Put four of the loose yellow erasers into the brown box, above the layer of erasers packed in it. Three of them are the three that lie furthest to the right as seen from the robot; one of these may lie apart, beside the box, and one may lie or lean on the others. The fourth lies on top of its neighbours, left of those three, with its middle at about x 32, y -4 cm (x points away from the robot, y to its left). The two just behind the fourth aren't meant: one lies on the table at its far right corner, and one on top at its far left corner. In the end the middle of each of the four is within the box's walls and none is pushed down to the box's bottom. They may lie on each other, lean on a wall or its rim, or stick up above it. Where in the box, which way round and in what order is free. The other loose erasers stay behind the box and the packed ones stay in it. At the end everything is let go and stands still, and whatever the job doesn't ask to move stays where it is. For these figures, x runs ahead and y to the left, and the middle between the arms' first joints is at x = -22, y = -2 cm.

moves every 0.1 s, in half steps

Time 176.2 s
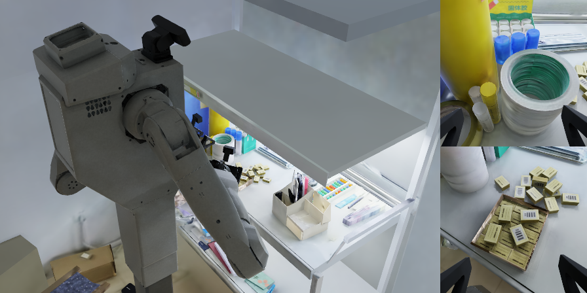C534 R509799640528562573593501463080e514765494 L486795699575539553558499418090e361780602

done
